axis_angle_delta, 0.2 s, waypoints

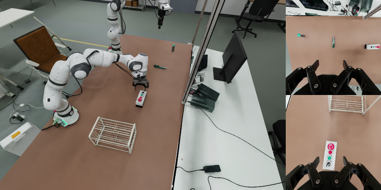R 551 -133 171, 0 -24 -97, -99 -16 4, 88. L 567 497 501, 1 -5 -100, -1 -100 5, 88. Camera 814 -944 1130, -18 61 -77, 96 30 1

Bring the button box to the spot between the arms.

right position: 0.4 3.4 -3.0; rotation: -0.19 -0.28 -0.94 6.0
